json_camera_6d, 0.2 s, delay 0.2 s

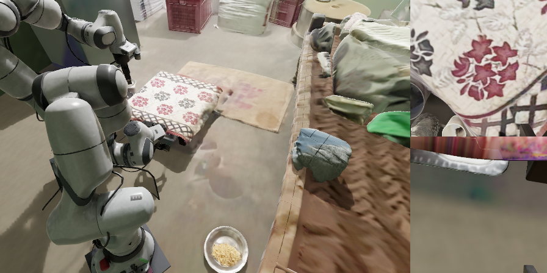R -249 65 1178, 11 28 96, 97 20 -17, 88. L -427 -319 1213, 1 66 76, 36 70 -61, 86. Camera 1008, 0 -66 -75
{"right": {"position": [-0.249, 0.065, 1.178], "rotation": [0.237, -0.940, 0.244, 0.965, 0.200, -0.168], "gripper": 0.088}, "left": {"position": [-0.427, -0.319, 1.213], "rotation": [0.931, -0.280, 0.232, 0.364, 0.701, -0.613], "gripper": 0.086}}

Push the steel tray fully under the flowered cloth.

{"right": {"position": [-0.248, 0.065, 1.182], "rotation": [0.239, -0.940, 0.244, 0.965, 0.200, -0.171], "gripper": 0.088}, "left": {"position": [-0.427, -0.319, 1.213], "rotation": [0.932, -0.280, 0.231, 0.363, 0.701, -0.613], "gripper": 0.086}}
